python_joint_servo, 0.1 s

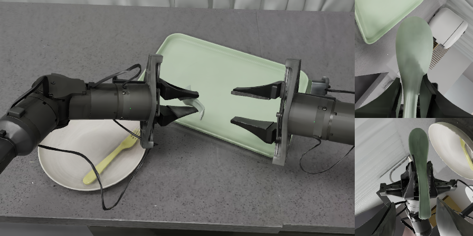R joints 3 84 -63 83 63 25, 337 -72 205, 35 90 -25, -63 2 -78, 41. L joints -15 97 -74 -82 56 -21, 374 8 164, 27 -91 -32, 60 -10 79, 21. Camera 12 15 638, 57 2 -82, 4 -100 0
right.servo_j([0.055, 1.467, -1.107, 1.446, 1.097, 0.438])
right.gripper.move(0.041)
left.servo_j([-0.254, 1.702, -1.295, -1.430, 0.982, -0.370])
left.gripper.move(0.021)

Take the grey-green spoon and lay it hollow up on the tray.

right.servo_j([0.054, 1.467, -1.107, 1.446, 1.098, 0.438])
right.gripper.move(0.040)
left.servo_j([-0.251, 1.708, -1.299, -1.488, 1.014, -0.366])
left.gripper.move(0.017)
